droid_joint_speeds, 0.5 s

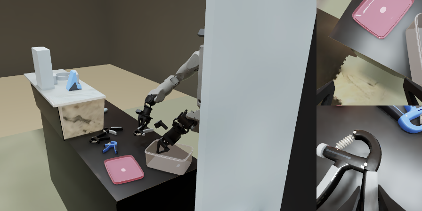R joints 4 -55 21 117 -59 -47 -14, 499 -260 107, 56 26 -79, 41 -91 -1, 22. L joints 39 49 -31 -84 5 42 71, 686 311 262, 29 -49 -82, -87 -50 0, 89. Torso joints -129. Base. Head 0 55. Camera 1363 1346 937, -50 -80 -34, -85 53 0

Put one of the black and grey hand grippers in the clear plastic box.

[-0.52, -0.01, 0.50, 0.02, 0.19, -0.09, 0.39, 1.00, 0.00, 0.00, 0.00, 0.00, 0.00, 0.00, 0.00, 0.01, 0.000, 0.000, 0.000, 0.000, 0.00, 0.00]
